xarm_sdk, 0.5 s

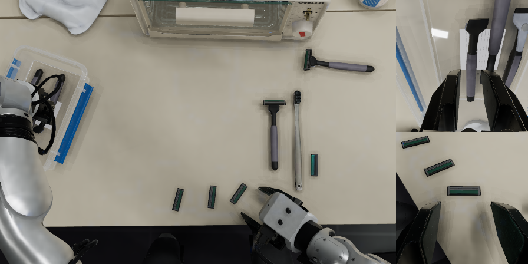R 165 -69 23, 48 66 -57, 81 -59 -1, 47. L 338 287 38, 12 -5 -99, 37 93 0, 20. Camera 150 -6 842, 17 4 -99, -2 -100 -4
right.set_servo_cartesian([165.4, -69.5, 23.5, -179.3, -55.1, 53.1])
right.set_gripper_position(490)
left.set_servo_cartesian([337.8, 286.6, 38.2, -179.7, 7.6, 158.2])
left.set_gripper_position(205)

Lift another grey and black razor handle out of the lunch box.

right.set_servo_cartesian([172.5, -58.2, 15.7, -178.9, -55.0, 52.8])
right.set_gripper_position(503)
left.set_servo_cartesian([337.1, 288.3, 29.9, -179.4, 8.0, 158.0])
left.set_gripper_position(193)
